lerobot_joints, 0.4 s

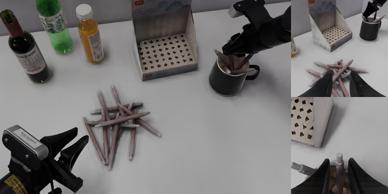R joints 1 112 -75 30 34 -42, 464 -244 109, 45 32 -84, 38 -92 -14, 21. L joints -14 70 -8 42 -46 -21, 242 140 168, 68 -66 -31, -70 -72 0, 21. Camera 13 38 697, 49 -7 -87, -13 -99 0
{"right_j1.pos": 0.6, "right_j2.pos": 112.1, "right_j3.pos": -75.0, "right_j4.pos": 30.3, "right_j5.pos": 34.5, "right_j6.pos": -42.3, "right_grip.pos": 22, "left_j1.pos": -14.4, "left_j2.pos": 70.0, "left_j3.pos": -7.9, "left_j4.pos": 42.0, "left_j5.pos": -45.5, "left_j6.pos": -21.3, "left_grip.pos": 21}

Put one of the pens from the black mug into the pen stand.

{"right_j1.pos": 0.7, "right_j2.pos": 112.2, "right_j3.pos": -75.0, "right_j4.pos": 30.4, "right_j5.pos": 34.3, "right_j6.pos": -42.3, "right_grip.pos": 18, "left_j1.pos": -14.4, "left_j2.pos": 70.0, "left_j3.pos": -7.9, "left_j4.pos": 42.0, "left_j5.pos": -45.5, "left_j6.pos": -21.3, "left_grip.pos": 21}
